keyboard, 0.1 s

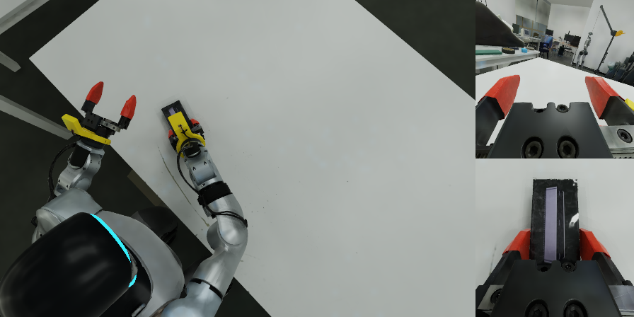R -152 797 232, -35 67 65, 88 1 47, 53. L -274 650 268, 40 -12 91, 88 -22 -42, 87. Camera 811, 0 98 18, 100 0 0

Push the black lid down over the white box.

R> a1 r1 w1 x4
